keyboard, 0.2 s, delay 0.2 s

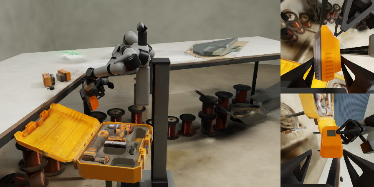R -308 728 1992, -17 35 -92, -17 -93 -32, 89. L -324 719 1889, 3 79 62, 92 -26 28, 66. Base. Camera 1728, 0 34 94, 100 0 0

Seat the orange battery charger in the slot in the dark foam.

R> s1 L> d45 r2 s28 k2 e5 x41
